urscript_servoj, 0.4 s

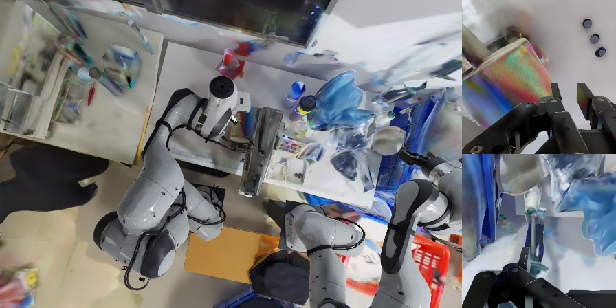R joints -10 -52 -26 -149 -7 126 -30, 341 -473 374, 49 0 -87, 0 100 1, 88. L joints -37 -34 28 -147 16 115 12, 377 204 246, 0 -1 -100, 57 82 -1, 23. Camera 145 144 1326, 8 1 -100, 18 -98 0
servoj([-0.1691, -0.9100, -0.4604, -2.6029, -0.1302, 2.2046, -0.5245]) # right
rq_move(0) # right
servoj([-0.6508, -0.5936, 0.4864, -2.5639, 0.2761, 2.0138, 0.2112]) # left
rq_move(188) # left

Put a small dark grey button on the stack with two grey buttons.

servoj([-0.7754, -0.6838, 0.3275, -2.4644, 0.2024, 1.8030, 0.2598]) # left
rq_move(189) # left
